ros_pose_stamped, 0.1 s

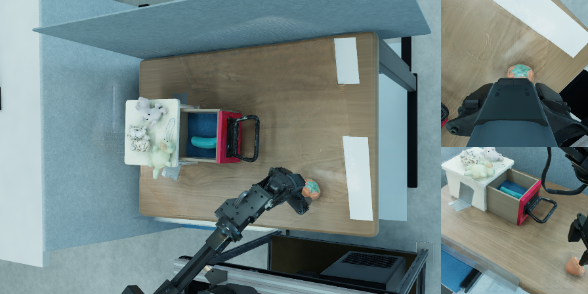R 278 -167 70, -1 0 -100, -75 -66 1, 51. Camera 380 -479 913, -3 50 -87, 5 -86 -50
pose: {position: {x: 0.2783, y: -0.1668, z: 0.0702}, orientation: {x: 0.912, y: -0.411, z: -0.002, w: 0.002}}
gripper: {position: 0.0509}

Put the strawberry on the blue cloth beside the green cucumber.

pose: {position: {x: 0.2753, y: -0.1727, z: 0.0641}, orientation: {x: 0.913, y: -0.408, z: -0.002, w: 0.002}}
gripper: {position: 0.0520}
